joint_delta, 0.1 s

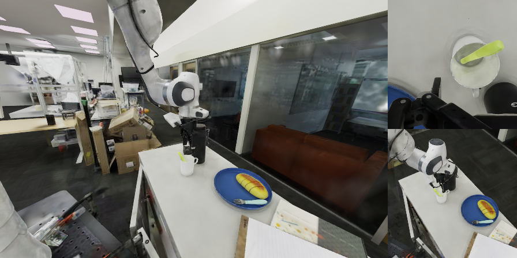R joints -6 21 1 -125 -1 147 29, 560 -50 136, 0 0 -100, 58 82 1, 88. Camera 57 -365 446, 82 47 -32, 51 -86 4

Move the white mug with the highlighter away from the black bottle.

R504552499522496527505500
